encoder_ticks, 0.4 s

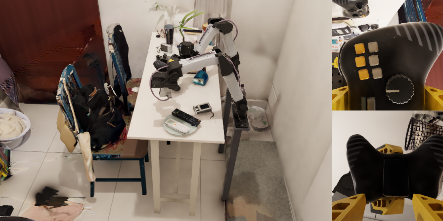R joints 31 112 58 62 -31 86, 407 114 237, 46 88 12, 17 5 -98, 48. L joints 14 116 103 -68 68 -90, 434 178 232, 28 -88 -38, 96 24 15, 68. Camera 316 1607 1203, 6 -76 -65, -100 -7 -1
2397,3319,2705,2753,1694,3031,48,2205,3364,3217,1271,2822,1021,68

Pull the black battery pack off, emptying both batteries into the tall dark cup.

2409,3354,2752,2730,1699,3030,49,2206,3364,3217,1271,2822,1021,46
